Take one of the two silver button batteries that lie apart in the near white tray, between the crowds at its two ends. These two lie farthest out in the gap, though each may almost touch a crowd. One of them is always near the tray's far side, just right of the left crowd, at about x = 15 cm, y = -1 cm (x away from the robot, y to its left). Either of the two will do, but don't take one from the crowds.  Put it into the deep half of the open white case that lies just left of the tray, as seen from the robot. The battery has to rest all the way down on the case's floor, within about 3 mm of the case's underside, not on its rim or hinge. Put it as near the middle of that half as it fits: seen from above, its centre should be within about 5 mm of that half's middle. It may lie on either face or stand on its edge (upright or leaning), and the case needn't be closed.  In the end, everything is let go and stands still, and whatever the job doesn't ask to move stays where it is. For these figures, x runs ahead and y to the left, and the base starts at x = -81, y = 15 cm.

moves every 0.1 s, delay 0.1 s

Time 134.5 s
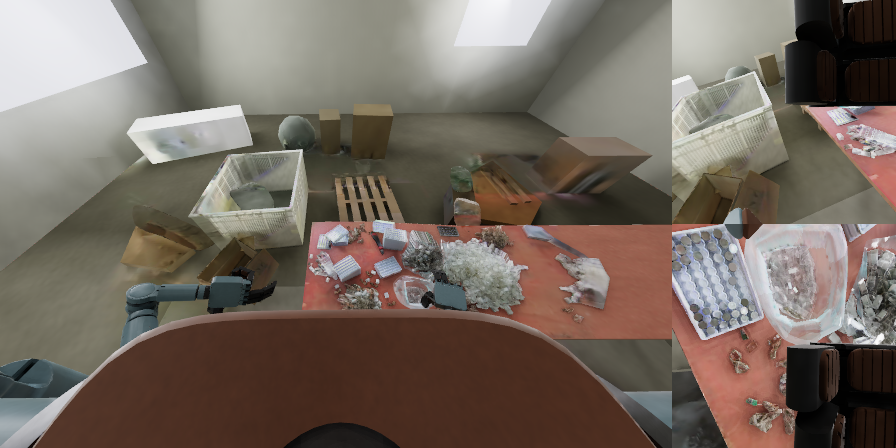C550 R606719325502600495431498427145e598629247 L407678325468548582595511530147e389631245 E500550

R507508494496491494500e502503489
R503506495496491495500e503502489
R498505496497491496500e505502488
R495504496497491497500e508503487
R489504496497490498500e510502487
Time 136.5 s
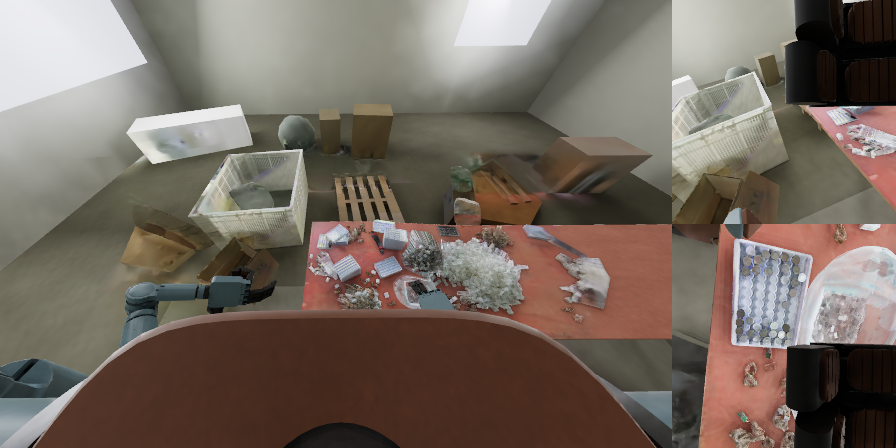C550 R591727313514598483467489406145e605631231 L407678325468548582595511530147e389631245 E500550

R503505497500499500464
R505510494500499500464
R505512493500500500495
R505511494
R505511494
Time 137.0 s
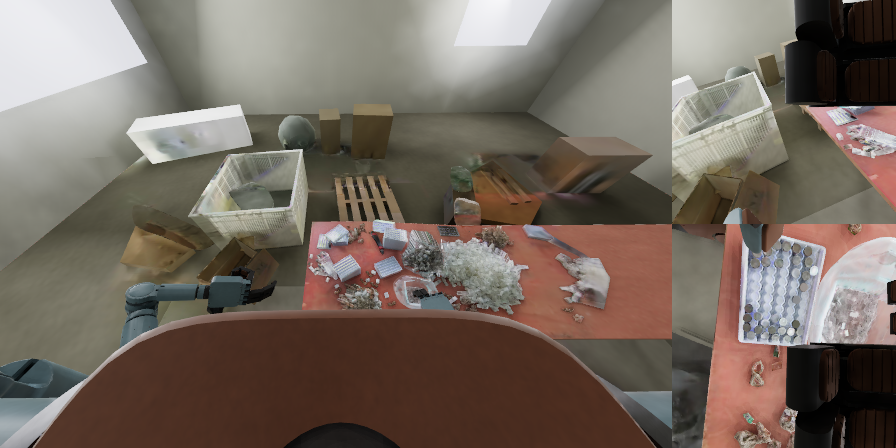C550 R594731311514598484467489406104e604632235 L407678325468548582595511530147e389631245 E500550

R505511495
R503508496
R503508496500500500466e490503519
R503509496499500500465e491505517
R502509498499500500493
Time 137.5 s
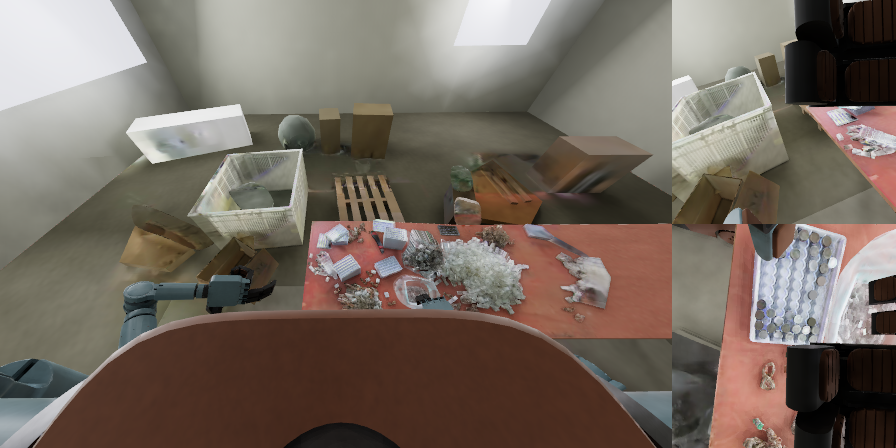C550 R596734308514598483467488406073e600632243 L407676325468548582595511530147e389631245 E500550

R502508497
R503508496
R503507496
R502507497
R502506497
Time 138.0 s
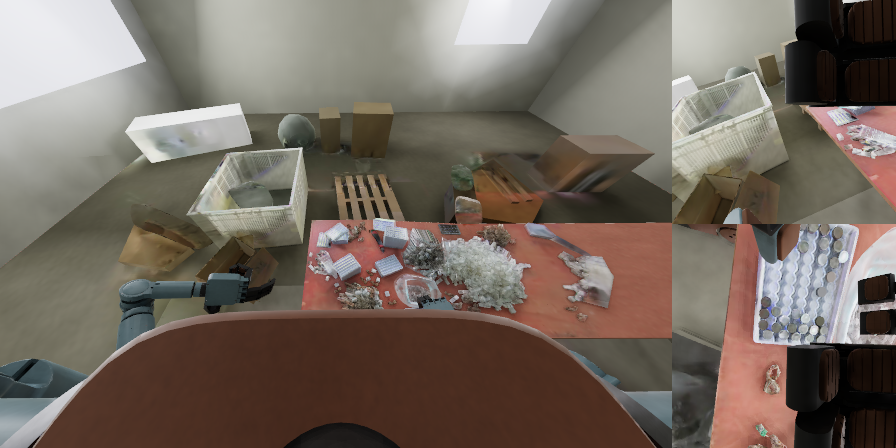C550 R597734307514598483467488406068e600632244 L407673325468548582595511530147e389631245 E500550

R502505498
R502505498
R502505498
R501504498
R500503499
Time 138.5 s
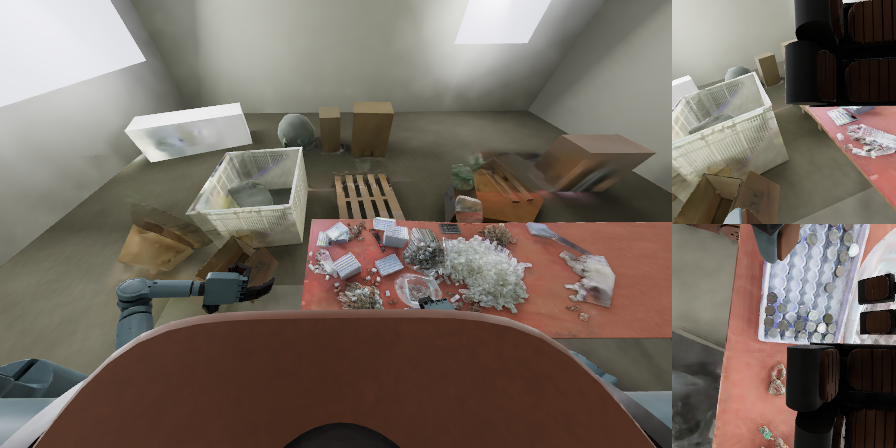C550 R598734306514598483467488406068e600632244 L407671325468548582595511530147e389631245 E500550

R500504499
R500504500
R500504500
R500503499
R500503500
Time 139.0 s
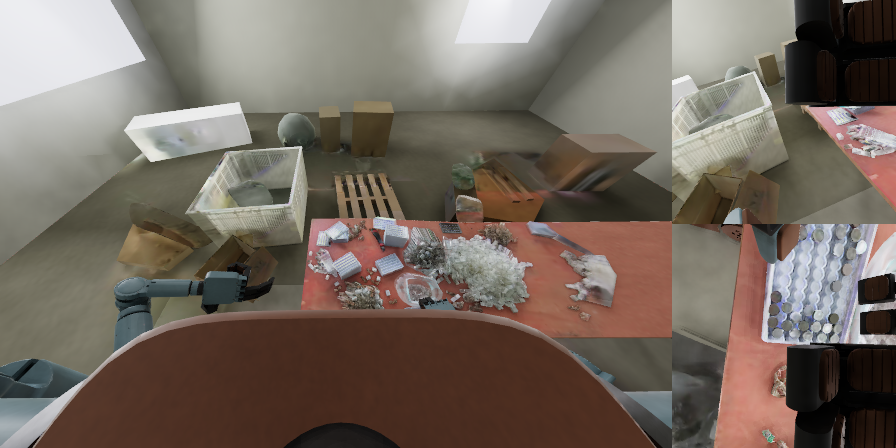C550 R599734305514598483467488406068e600632243 L407670325468548582595511530147e389631245 E500550

R500503500
R500503500
R499503499
R499503499
R500503500
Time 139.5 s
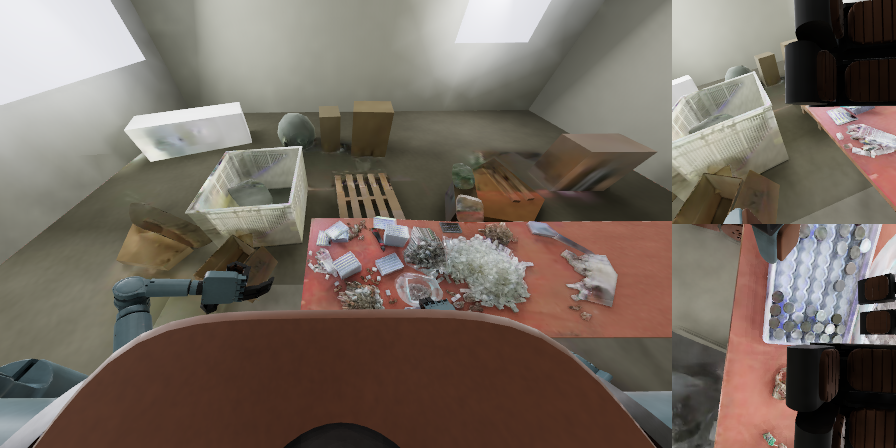C550 R599734305514598483467488406068e600632243 L407669325468548582595511530147e389631245 E500550

R500503500
R500503500
R500503500
hold
hold
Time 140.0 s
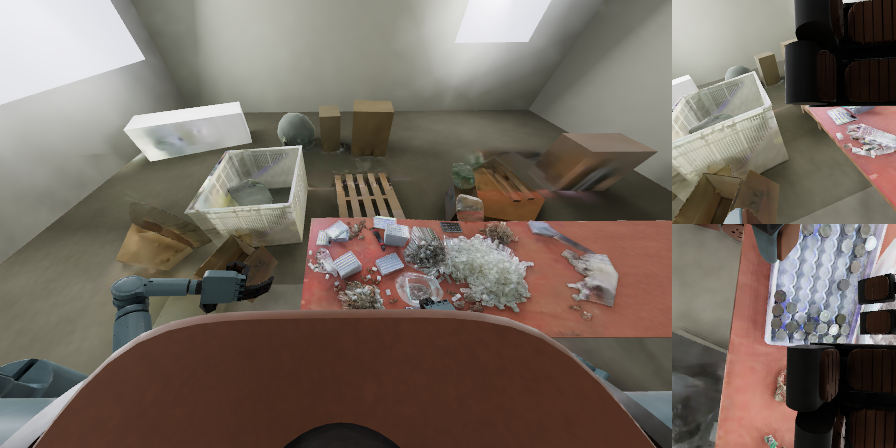C550 R599734305514598483467488406068e600632242 L407668325468548582595511530147e389631246 E500550

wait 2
R499504498
R498507497
R499508498
R500507499
R500504499
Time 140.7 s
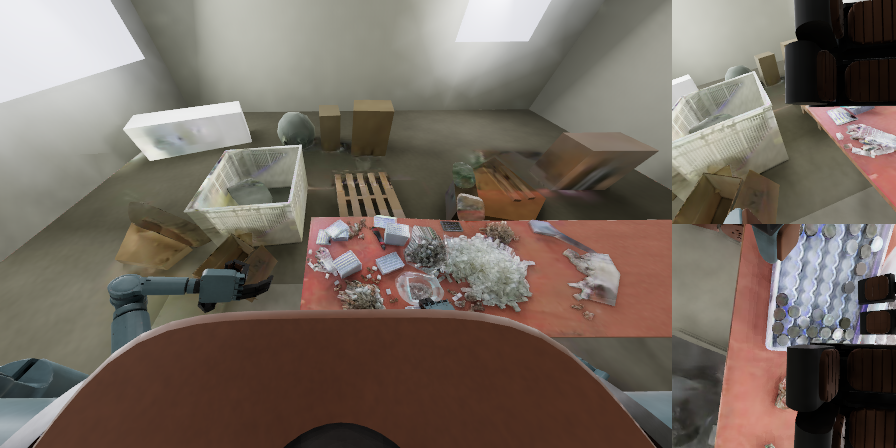C550 R598734305513598483467488406068e600632242 L407665325468548582595511530147e389631246 E500550

R500502499
R500501497
R500500496
R501500494
R501501491
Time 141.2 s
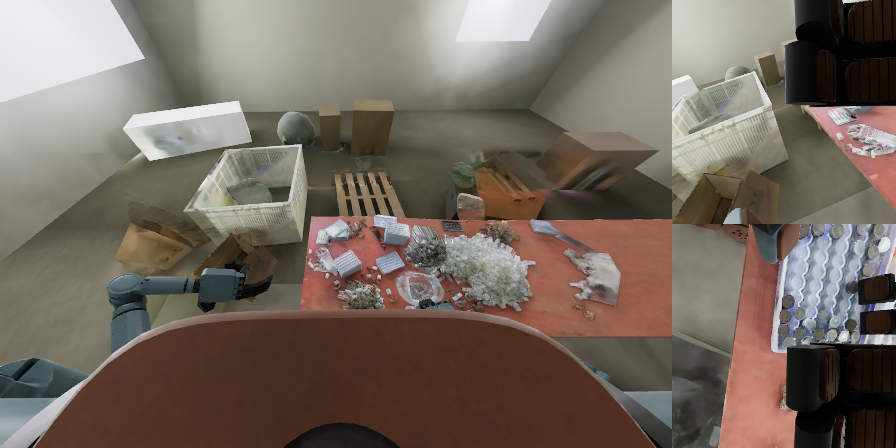C550 R598734303513598483467488406068e600632241 L407665325468548582595511530147e389631246 E500550

R501501490
R501500490
R501500490
R502501490
R501498494
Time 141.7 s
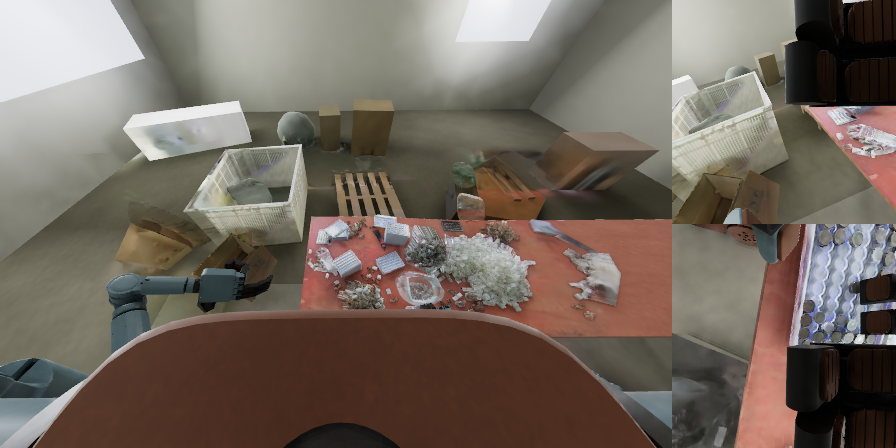C550 R598734298513598484467489406069e602633237 L407665325468548582595511530147e389631246 E500550

R500495499
R502496504505497500492
R502499509509495501492
R502503507506497501500 L500502501
R502503507506498500492
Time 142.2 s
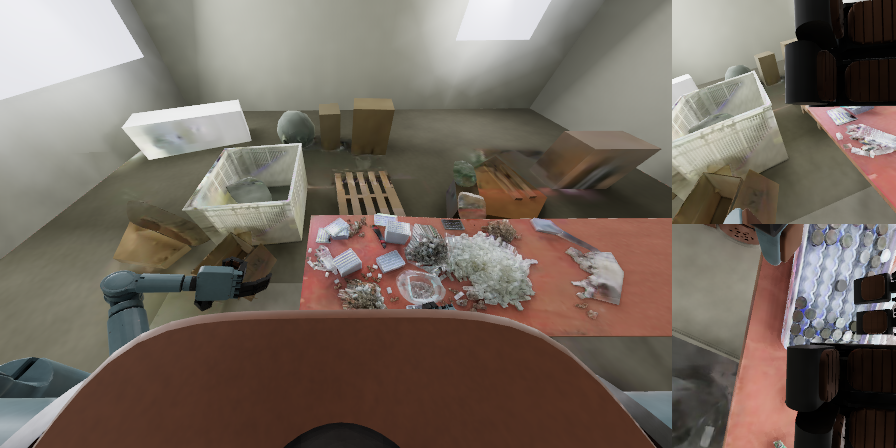C550 R599729299513599491471495404062e607631231 L407661325468548582595511530147e389631247 E500550

R501502508507497501491
R501503508507496501500 L500502501
R501503504504498500500
R499502506503498500491e513511486 Le499513505
R500503506505497501491e503512501
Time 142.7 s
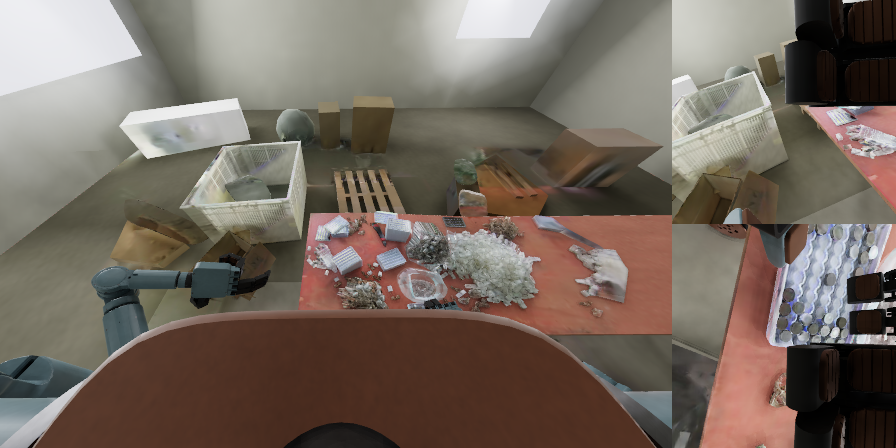C550 R599723303512599502476504403051e605632237 L407655325468548582595511530147e389630249 E500550

R503503504505497501500
R499503508504498500500
R499502505504499501500
R500503504503499501491
R501503504503498500491
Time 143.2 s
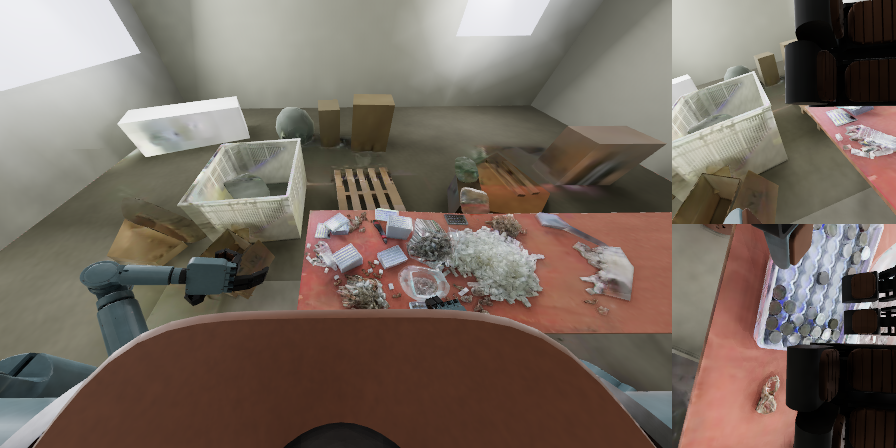C550 R599718305510599509479511403042e606632237 L407649325468548582595511530147e388630251 E500550

R500503503503498500500
R500503503
R500503503502499501500
R500502503
R500503502502499500500
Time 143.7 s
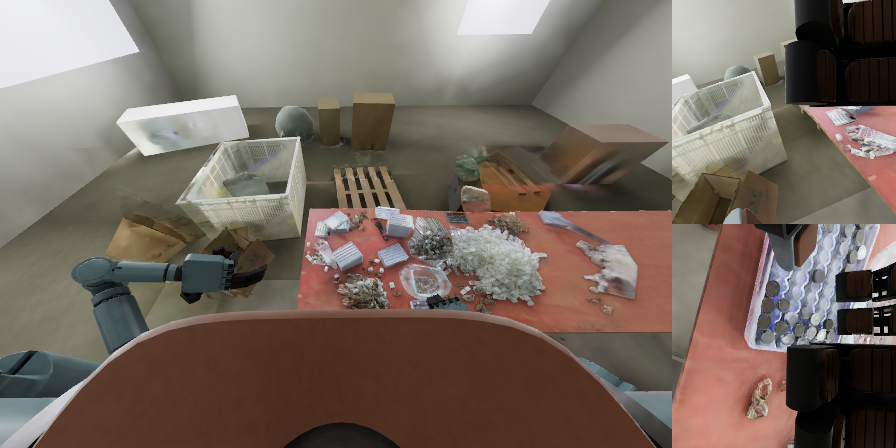C550 R599715306508599514482515403034e607632238 L407645325468548582595511530147e388629253 E500550

R500501503
R500502502502499500500
R500501502
R501503502501499501500
R500502501
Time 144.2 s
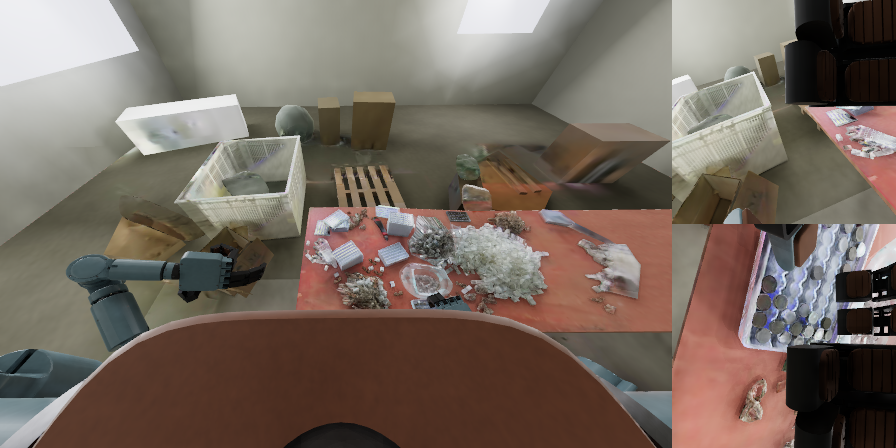C550 R599713307508598517483518403034e607632238 L407642325468548582595510530147e388629255 E500550

R500503501
R500503500
R500503500
R500503500
R500502500
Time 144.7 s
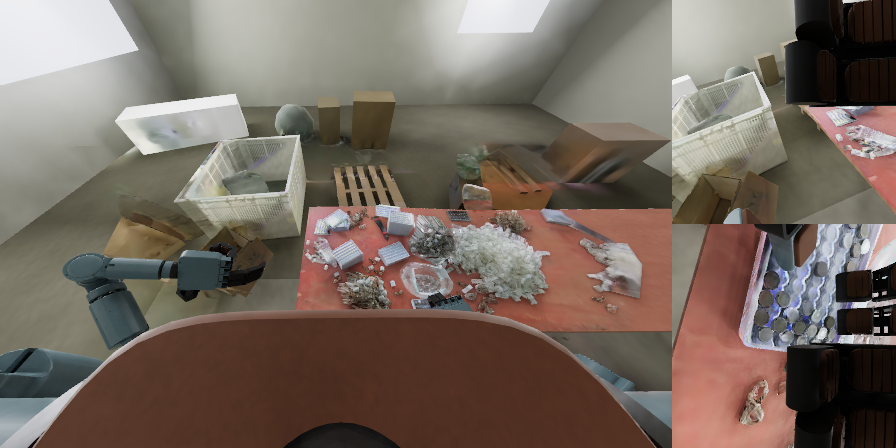C550 R599713308508598517484518403034e607632239 L407641325468548582595510530147e388629256 E500550

hold
hold
hold
hold
R500502503500500500488
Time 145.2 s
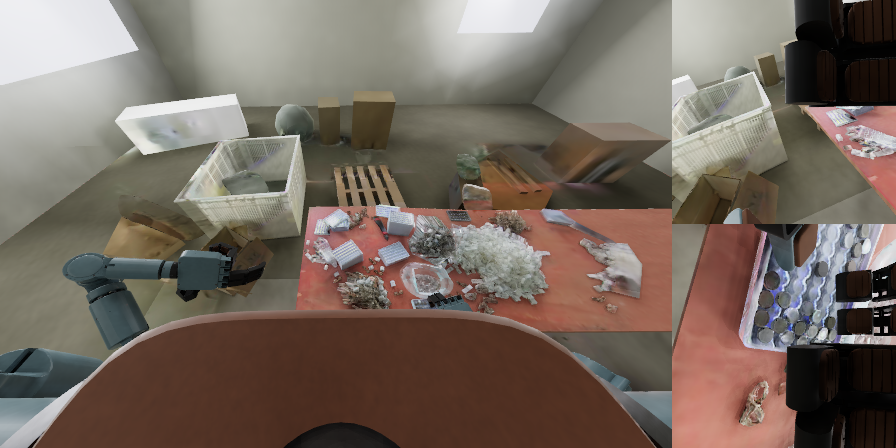C550 R599713308508598517484518403034e607632239 L407641325468548582595510530147e388629256 E500550

R499504506500500500488
R498504508
R499505508
R499505504
R500506501
